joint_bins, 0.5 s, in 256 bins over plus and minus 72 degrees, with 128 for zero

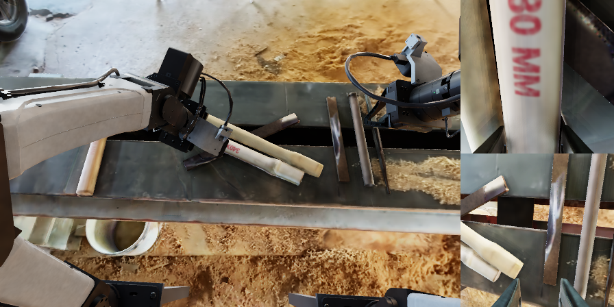R joints -9 89 74 -61 -19 -9, 329 -241 148, 28 30 -91, 10 -95 -28, 30. L joints -21 102 60 -27 -2 93, 360 118 31, 35 -10 -93, -85 38 -36, 40. Camera 49 3 554, 44 5 -90, 5 -100 -3

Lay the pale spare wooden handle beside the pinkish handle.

128 128 128 128 128 128 77 128 121 142 105 127 124 51
